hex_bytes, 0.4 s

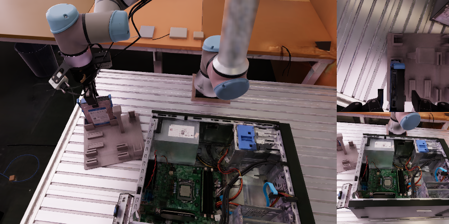R -258 603 529, 0 100 0, 23 0 -97, 50. Camera 756, 0 79 62, 100 0 0

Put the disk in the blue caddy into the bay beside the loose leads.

8018008078017FB815FFF
